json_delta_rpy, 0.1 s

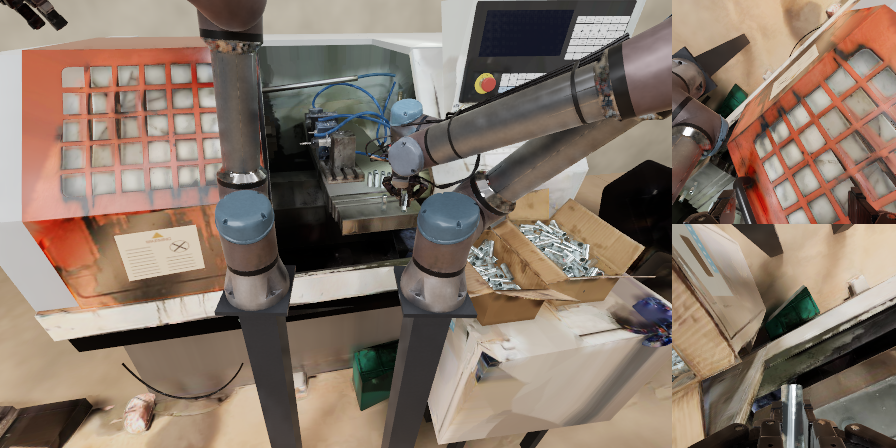R 303 -187 251, 28 -15 -95, 32 94 -5, 18. L 121 545 713, 41 -26 -87, 53 85 0, 88. Camera -564 13 732, 84 1 -55, 1 -100 0

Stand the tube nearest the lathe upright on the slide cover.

{"right": {"position": {"x": 11.2, "y": 22.2, "z": -2.8}, "rotation": {"roll": -2.1, "pitch": -5.5, "yaw": -0.6}, "grip": 0.00}}
